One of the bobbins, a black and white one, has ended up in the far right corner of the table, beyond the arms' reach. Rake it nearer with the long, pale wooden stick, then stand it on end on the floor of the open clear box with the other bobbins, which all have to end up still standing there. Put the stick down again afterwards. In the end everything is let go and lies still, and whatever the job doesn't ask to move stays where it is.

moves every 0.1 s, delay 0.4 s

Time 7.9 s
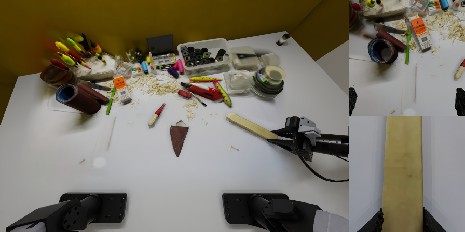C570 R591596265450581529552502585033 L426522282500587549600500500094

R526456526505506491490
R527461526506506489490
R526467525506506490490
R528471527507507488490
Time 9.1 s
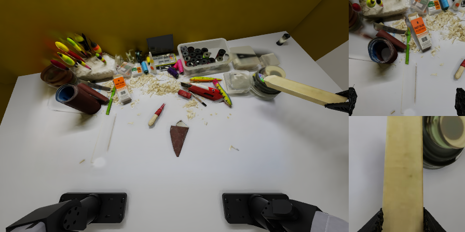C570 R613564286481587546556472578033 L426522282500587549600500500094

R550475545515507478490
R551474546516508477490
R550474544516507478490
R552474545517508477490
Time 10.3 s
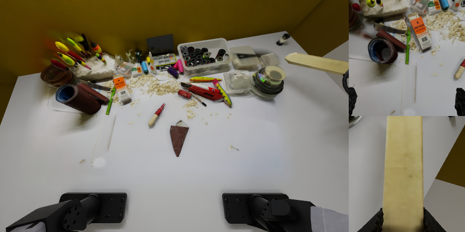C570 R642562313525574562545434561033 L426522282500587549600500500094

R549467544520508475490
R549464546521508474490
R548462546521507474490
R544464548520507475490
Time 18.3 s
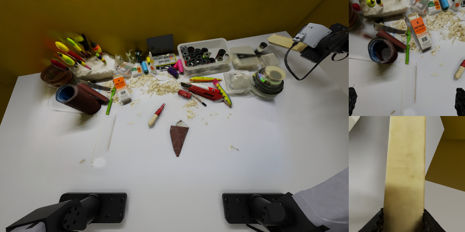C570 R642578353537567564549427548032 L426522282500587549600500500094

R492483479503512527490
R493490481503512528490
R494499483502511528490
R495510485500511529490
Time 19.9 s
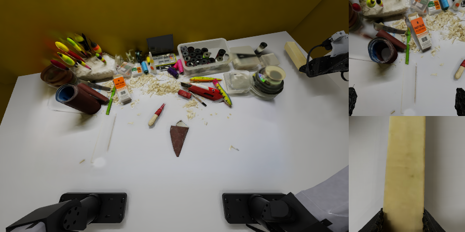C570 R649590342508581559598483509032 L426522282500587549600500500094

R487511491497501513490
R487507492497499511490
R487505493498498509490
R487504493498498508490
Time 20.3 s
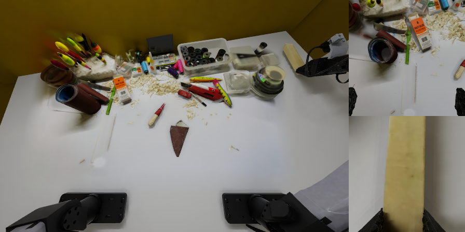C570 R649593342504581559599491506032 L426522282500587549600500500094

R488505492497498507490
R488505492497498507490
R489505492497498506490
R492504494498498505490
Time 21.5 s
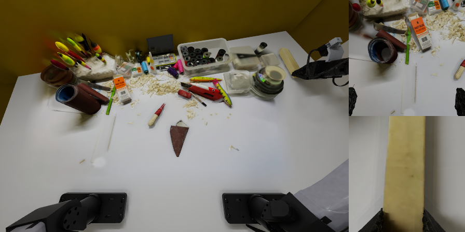C570 R646595340495583556600503505032 L426522282500587549600500500094

R501500501500499499525
R501500501500499499525
R500501501500500499522
R499502499
R499503499
R499503498
R499483499503500501500
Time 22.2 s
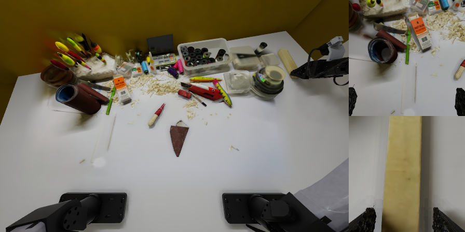C570 R646594340496582557600501505055 L426522282500587549600500500094

R499464499507500501500
R496445504510501501500
R494426508513503499500
R497426510513503498500
R489431519512505497500
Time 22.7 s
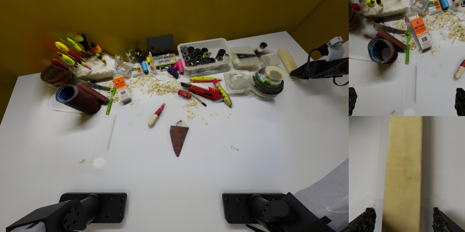C570 R646595340495582557600502506055 L426522282500587549600500500094

R482443526511508497500
R478455528509508498500
R472460534509508497500
R476460538510509495500
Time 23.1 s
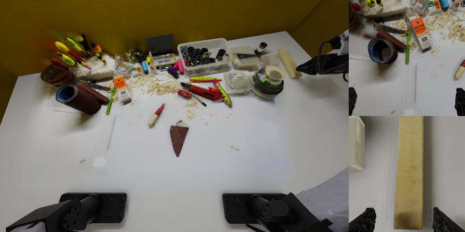C570 R645585340495579561600504504055 L426522282500587549600500500094

R483460533510510494500
R484460534511510494500
R483461535511510494500
R485461533512510494500
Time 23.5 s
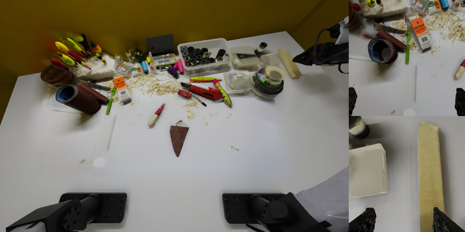C570 R634581349494576564600507501055 L426522282500587549600500500094

R483464536512509494500
R484468535512509494500
R486470534511509494500
R494473526510508495500
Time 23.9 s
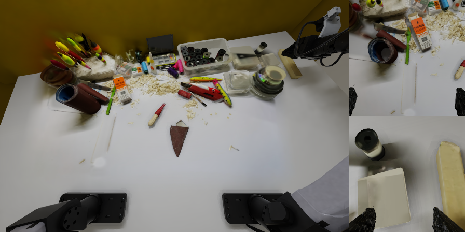C570 R627581357497575567600506497055 L426522282500587549600500500094

R497476524509508495500
R501479523509508495500
R501481523509508495500
R498485523508506496500
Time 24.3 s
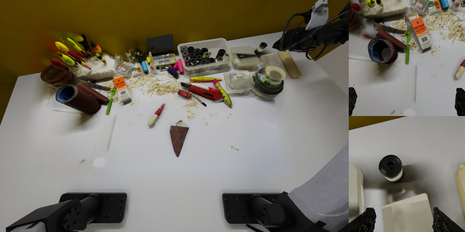C570 R616578366500571570600505494055 L426522282500587549600500500094

R498489521507506496500
R500490520507506496500
R502488518507506496500
R502486518507505496500
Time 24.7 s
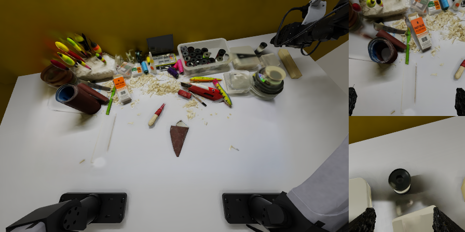C570 R615576369503569572600504492055 L426522282500587549600500500094

R502485519508505496500
R502485517507505496500
R503486515507505496500
R505486513506505496500
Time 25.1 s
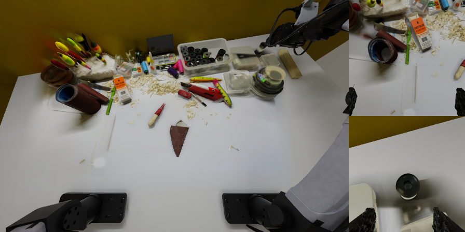C570 R612578372504569573599504490055 L426522282500587549600500500094

R506485512506504496500
R507486511506504497500
R506486511506504497500
R505488509505504497500
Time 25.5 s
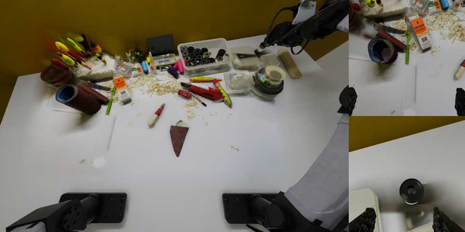C570 R611578373505568573599504490055 L426522282500587549600500500094

R503491507504503498500
R501495504
R501498502
hold
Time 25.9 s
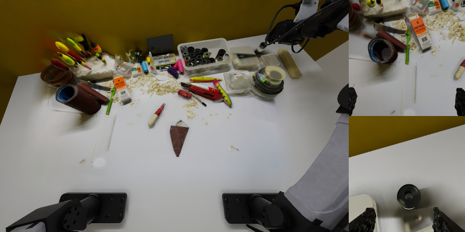C570 R612576374507566575599503488055 L426522282500587549600500500094

hold
hold
R502512505501499500500
R503520510
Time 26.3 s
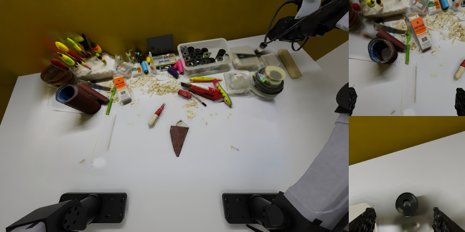C570 R613574376510563577599502486055 L426522282500587549600500500094

R503526513502500500500
R502523510
R501516508
R501506508503499499500
R500503508504499499500
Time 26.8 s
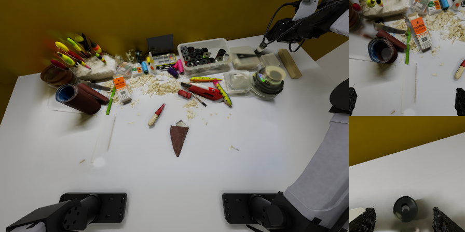C570 R613578378510562577599501486055 L426522282500587549600500500094

R499505506
R499505504
R498508502
R498508502
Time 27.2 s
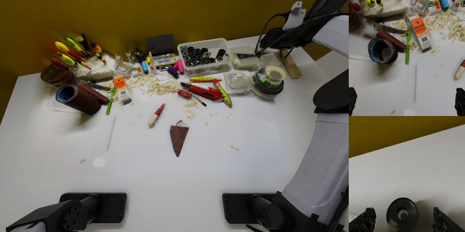C570 R614585381510562578599502486055 L426522282500587549600500500094

R498508503
R498508503
R497505502
R497502502
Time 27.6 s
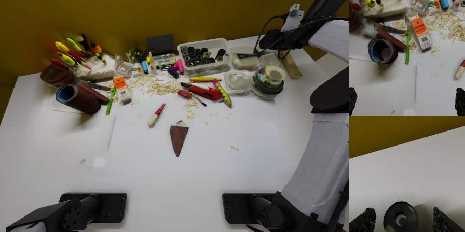C570 R615586381511561578599501486055 L426522282500587549600500500094

R497499502
R497499502
R497499501
R497500501
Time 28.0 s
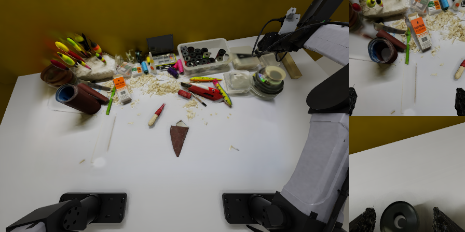C570 R615589382510561578599501486055 L426522282500587549600500500094

R497500501
R498500501
hold
hold
hold
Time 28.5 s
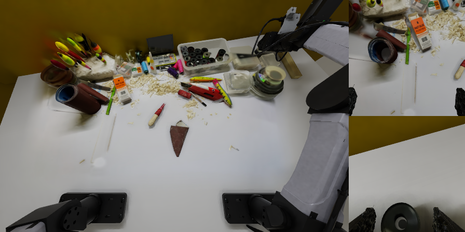C570 R614589382510561579599501486055 L426522282500587549600500500094

hold
R500501499499500500460
R500501499499500500460
R500501499499500500463
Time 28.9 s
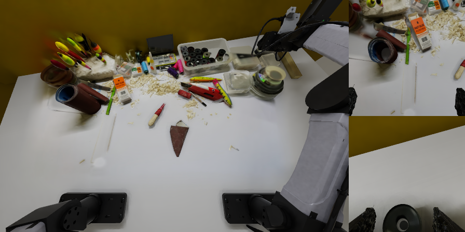C570 R614588382510561579599501486055 L426522282500587549600500500094

R499502498499500500469
R499501498499500500469
R499502498499500500469
R500502498
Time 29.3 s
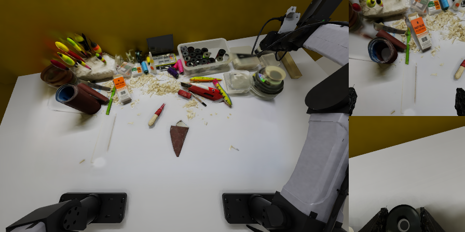C570 R614588382510560579599501486032 L426522282500587549600500500094

R500502498
R499481495500500500490
R498460492502500500490
R493441489502499500490
R489421488504498500490
R490424492505498499490
R478432493505494499490
R466449492503491500490
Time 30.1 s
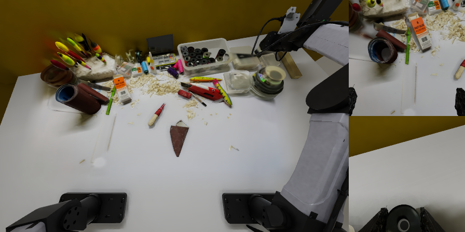C570 R614588382510561578599502486032 L426522282500587549600500500094

R460463490500489500490
R453470491499486500490
R450470493500484500490
R452470493501484500490
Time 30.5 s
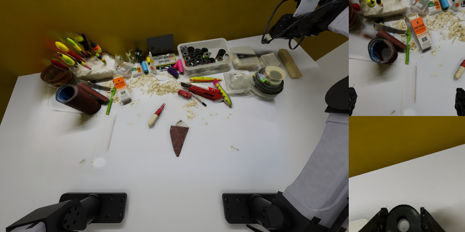C570 R610571380509558581599501488032 L426522282500587549600500500094

R451471492501483499490
R450472492501483499490
R451472492502483499490
R450472492502483500490
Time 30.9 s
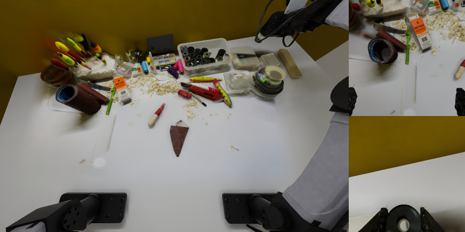C570 R597571380499561579600502500032 L426522282500587549600500500094

R450472491501483500490
R452471491501483500490
R451471490501483500490
R451469491502483500490
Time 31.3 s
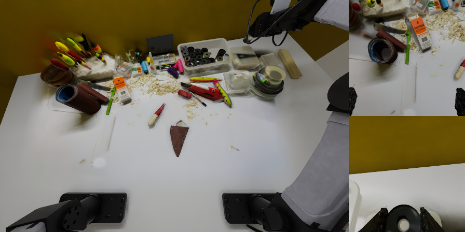C570 R582572379489563577599501514032 L426522282500587549600500500094

R455467493503484500490
R467465494504487501490
R472465496504489501490
R477468496504490501490
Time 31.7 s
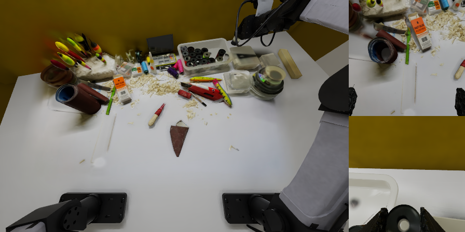C570 R568574378478566572596502527032 L426522282500587549600500500094

R477470496503490501490
R477475495502490501490
R479480495502491501490
R482486494501492501490
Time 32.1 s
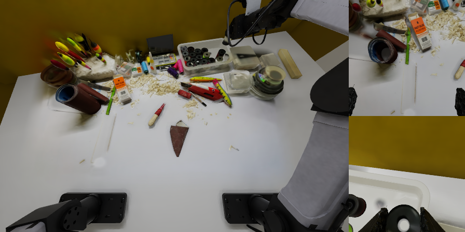C570 R560572377472566570594502535032 L426522282500587549600500500094

R484490494500493501490
R485490494500493501490
R485489495500493501490
R486489496500493501490
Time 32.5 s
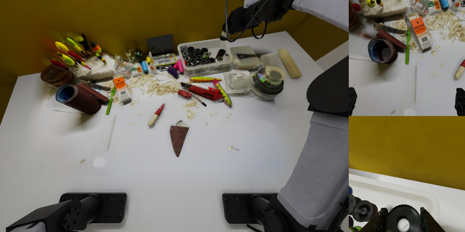C570 R555568378468564570591501541032 L426522282500587549600500500094

R489491496500494502490
R491497496499495502490
R493502495498496502490
R494502495498496502490
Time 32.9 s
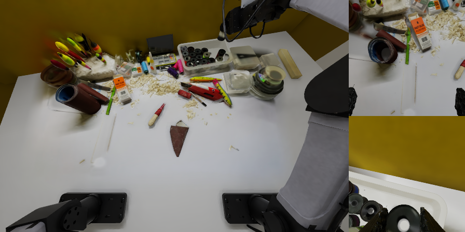C570 R552567377467565569590500543032 L426522282500587549600500500094

R494501495498496502490
R494501495498496501490
R495501496499497501490
R496500498
